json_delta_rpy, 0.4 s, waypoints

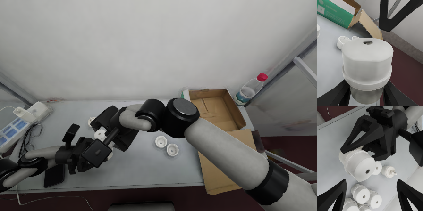R 429 43 203, -7 61 -79, 51 70 50, 66. L 396 69 122, 2 -99 -17, -86 -10 50, 39. Camera 299 -96 579, 53 -5 -84, -4 -100 3

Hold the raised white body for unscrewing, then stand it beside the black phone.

{"right": {"position": {"x": -2.8, "y": -4.6, "z": -9.7}, "rotation": {"roll": 3.2, "pitch": -17.3, "yaw": 0.7}, "grip": 0.75}, "left": {"position": {"x": -1.3, "y": -1.2, "z": 9.0}, "rotation": {"roll": -3.8, "pitch": 16.2, "yaw": -3.5}, "grip": 0.00}}
